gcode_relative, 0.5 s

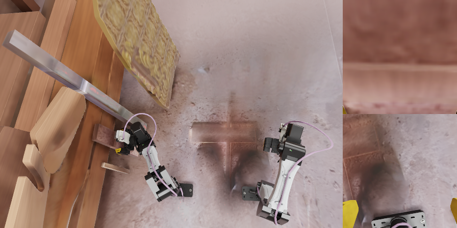R 190 -282 263, 32 -5 -95, -17 -99 -1, 94. L 215 521 198, -1 95 -31, 100 1 -2, 82. Camera -120 0 1420, 37 18 -91, 7 -98 -17

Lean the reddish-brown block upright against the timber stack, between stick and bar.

T1 G91 G1 X0.0 Y0.0 Z0.0 A0.0 B0.0 C0.0 S94.4
T2 G91 G1 X0.4 Y0.3 Z-10.2 A0.0 B0.0 C0.0 S40.8
